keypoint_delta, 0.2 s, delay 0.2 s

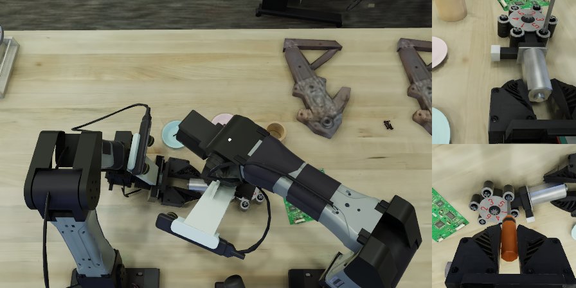R 25 765 214, 1 100 3, -93 0 38, 20. L -56 879 244, 95 30 -8, -9 0 -100, 29. Camera 893, -1 93 38, 100 1 0

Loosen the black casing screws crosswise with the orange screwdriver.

R501490501483500509517500488 L500500500502500529497500471
